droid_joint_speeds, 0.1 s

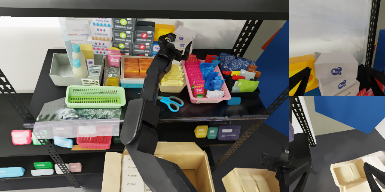R joints -6 8 0 -86 0 -1 35, 611 -266 -249, 83 -9 -55, -2 -99 13, 99. L joints 65 -35 -33 51 52 -20 -4, 839 340 184, 92 -33 21, -34 -94 0, 99. Torso joints 61. Base. Camera 49 360 726, 62 9 -78, 22 -97 6

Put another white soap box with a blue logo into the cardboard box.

[0.00, 0.00, 0.00, 0.00, 0.00, 0.00, 0.00, 0.01, 0.05, 0.03, -0.03, -0.13, -0.07, -0.05, 0.07, 0.00, 0.000, 0.000, 0.000, 0.00]
